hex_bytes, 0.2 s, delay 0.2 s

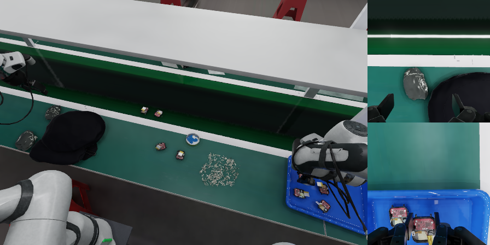R 490 813 302, 1 100 -3, 35 2 94, 36. L -680 677 662, 8 96 28, 97 0 -26, 89. Camera 869, 0 81 58, 100 0 0

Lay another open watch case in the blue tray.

7E680984B8007FE803FFF800800800800800800000
